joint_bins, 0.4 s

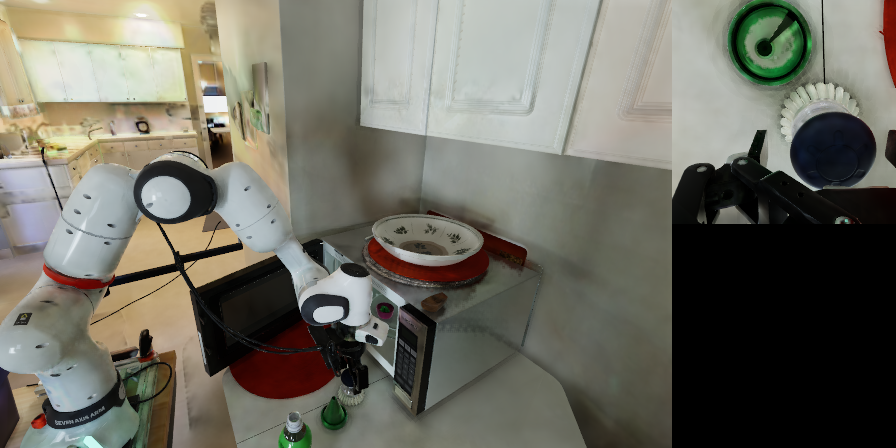R joints -3 32 -4 -119 3 150 -9, 574 -71 60, -3 1 -100, 0 100 1, 82. Camera 287 -660 777, 36 86 -37, 92 -39 0

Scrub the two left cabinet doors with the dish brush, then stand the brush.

128 132 128 129 128 131 128 253
